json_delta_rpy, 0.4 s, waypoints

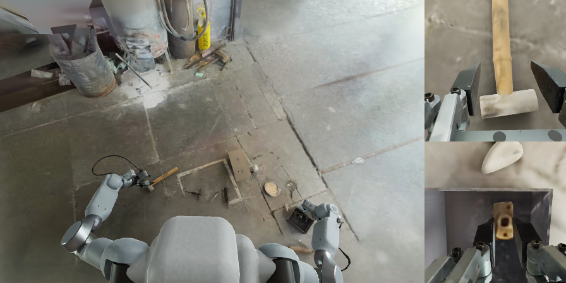R 255 -560 33, 10 14 -98, 81 -59 0, 19. L 446 383 86, 32 -45 -83, -82 -57 0, 52. Camera 51 -34 1462, 44 2 -90, 2 -100 -1

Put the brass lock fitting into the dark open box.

{"right": {"position": {"x": 0.2, "y": -1.3, "z": -13.1}, "rotation": {"roll": -0.1, "pitch": 0.0, "yaw": -0.1}, "grip": 0.07}, "left": {"position": {"x": 0.1, "y": 0.0, "z": 0.2}, "grip": 0.52}}
